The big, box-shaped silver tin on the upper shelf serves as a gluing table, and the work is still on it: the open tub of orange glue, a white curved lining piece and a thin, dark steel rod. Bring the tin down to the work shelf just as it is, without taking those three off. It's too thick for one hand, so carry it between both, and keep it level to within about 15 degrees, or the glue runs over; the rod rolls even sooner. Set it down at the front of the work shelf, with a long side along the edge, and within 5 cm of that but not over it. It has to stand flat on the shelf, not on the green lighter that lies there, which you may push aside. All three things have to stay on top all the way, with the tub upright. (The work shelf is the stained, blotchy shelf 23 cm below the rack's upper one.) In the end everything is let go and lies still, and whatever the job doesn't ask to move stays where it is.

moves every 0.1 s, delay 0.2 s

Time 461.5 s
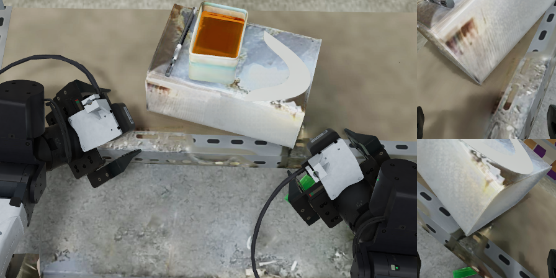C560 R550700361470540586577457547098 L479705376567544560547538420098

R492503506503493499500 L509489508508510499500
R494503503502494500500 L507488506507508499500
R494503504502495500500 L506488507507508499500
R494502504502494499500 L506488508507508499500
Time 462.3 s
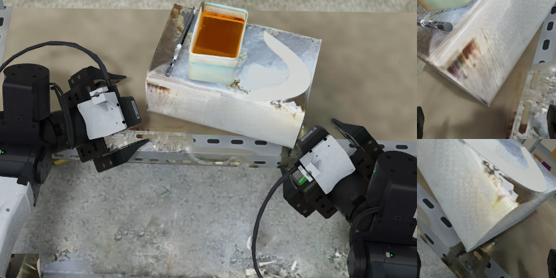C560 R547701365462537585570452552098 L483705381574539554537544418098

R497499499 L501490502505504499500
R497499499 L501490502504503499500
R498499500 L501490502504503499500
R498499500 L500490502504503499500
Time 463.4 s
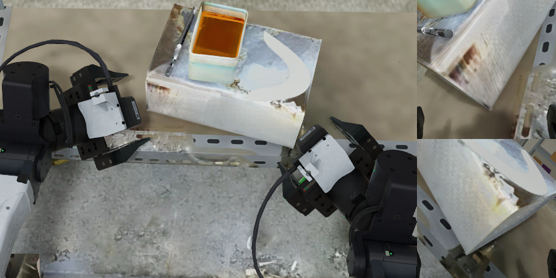C560 R547701366462536585570451552098 L484704381576537553535546418098

R498499500 L500494502
R498499500 L500495502
R498500500 L500496502
L500496501
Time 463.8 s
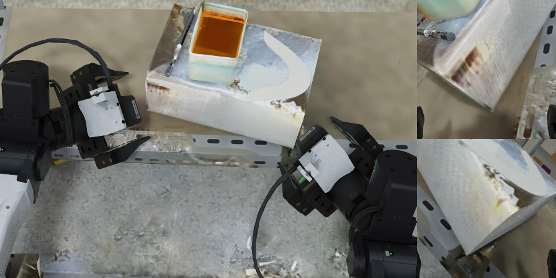C560 R546701366462536585570451552098 L484703381576537553534547419098

L500496501
L500496501
L499496501
L500496501
L500497501
L500498501
L500498501
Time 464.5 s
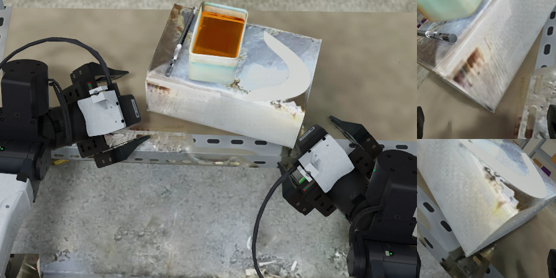C560 R546701366461535585569451552098 L484703382576537553534547419098

R498506507 L505501508
R496510514 L510504514
R495515523499501500500 L516508522501502500500
R494515528499502500500 L520510525
R495506521 L518506517
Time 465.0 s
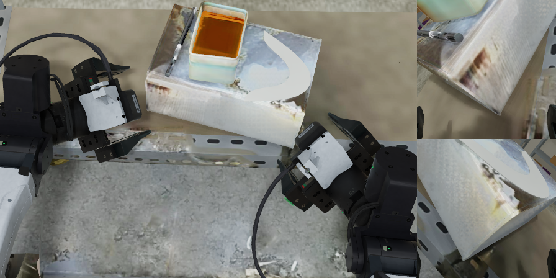C560 R546703369460535585569451553098 L484703385577536553534548419098

R497495522501504500500 L518503516
R498484524503504500500 L515498517
R497482522504504500500 L513498515500499500500
R497485518503503500500 L513502511
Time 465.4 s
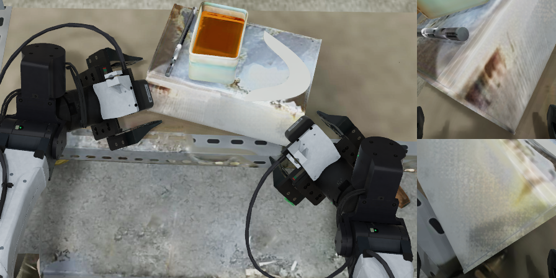C560 R545711375460539583569453555098 L489706392578535552532549419098

R496485515503503501500 L513503509
R495484514503503501500 L514502506
R493485512503503501500 L515503503
R492484509503502500500 L514502500498500500500
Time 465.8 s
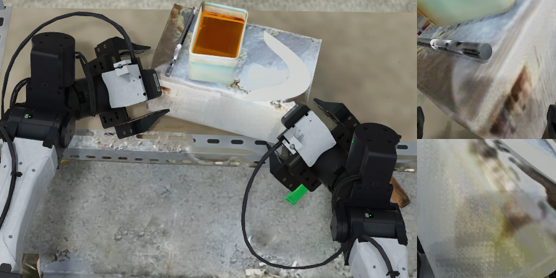C560 R544710380461538584569452554098 L491705395578535552531550419098

R492484506503501500500 L516502499
R493483504503501501500 L516501497498501500500
R491483503503500501500 L516501496498501499500
R489483503503499501500 L513501497
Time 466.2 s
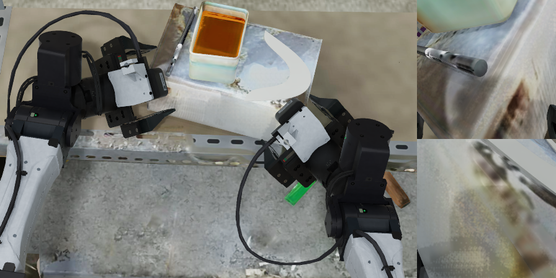C560 R542710381461538584569452554098 L494705395579535551531549419098

R490483503503499501500 L512502497
R490483503503499501500 L512502497
R490483503503499501500 L512502496
R490483503503499501500 L512502496
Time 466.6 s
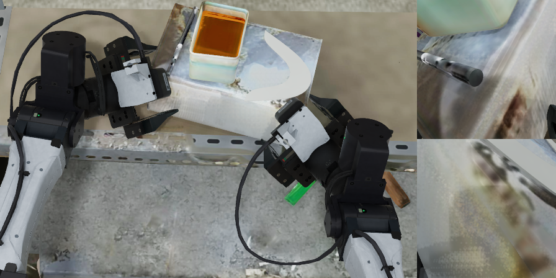C560 R542710381461538584569452554098 L495705395579535551531549418098

R490483503503499501500 L512502496
R490483502503499501500 L512502496
R490485502503498501500 L512502496
R490485501503497501500 L511502496
R490485501503497501500 L511502496
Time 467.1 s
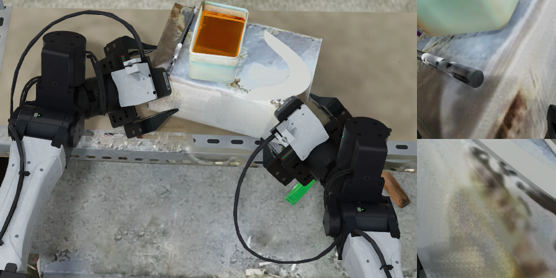C560 R542710382462538584570453553098 L495705395578535551532549419098

R490485500504497501500 L510502495499503500500
R490485500504497501500 L510502495499503500500
R490485500503497501500 L510502495499503500500
R490485500503497501500 L510502495499503500500
R490485500504497501500 L510502495499503500500
R490485500504497501500 L510502495499503500500
R490485500504497501500 L510501495499503500500
R490485500504497501500 L510501495
R490486500503497501500 L509502496499503499500
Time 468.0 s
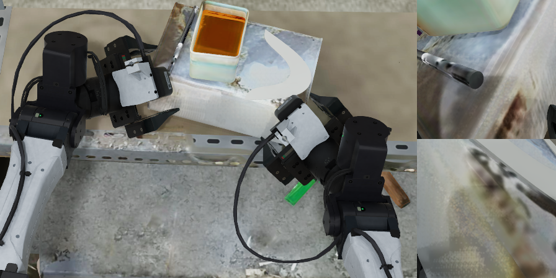C560 R542710382463539584570453553098 L495705395578535552532548419098

R490486500503497501500 L509501496499503499500
R490485500504497501500 L509501495499503499500
R490485500504497501500 L509502495500503499500
R490486500503497501500 L509502496500503499500
R490486500503497501500 L510502495499503499500
R490485500504497501500 L509502495499503500500
R490485500504497501500 L509502495499503499500
R480485497504492502500 L512501494500505499500
R471484494504488502500 L514500492500506499500
R466480493506485502500 L519494487502509498500
R461477491508483502500 L525487483505511497500
R461472490510483502500 L525477480509512496500
R462466489512482501500 L524468477512512496500
R464461483512479501500 L525461467512509496500
